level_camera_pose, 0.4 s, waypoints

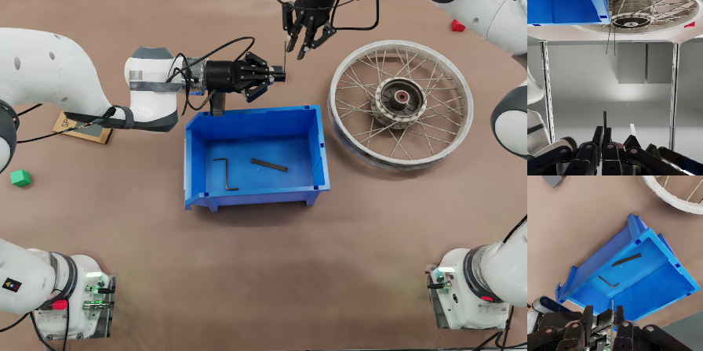R 69 730 566, -31 86 -40, 78 -1 -63, 26. L 31 765 524, 100 0 1, -1 0 100, 2. Camera 1065, -1 94 33, 100 1 0
R517682392469586460578499437026 L508691381600500501499500600002

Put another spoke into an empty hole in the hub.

R517682392469587461578499437026 L507693383600501502498500600000
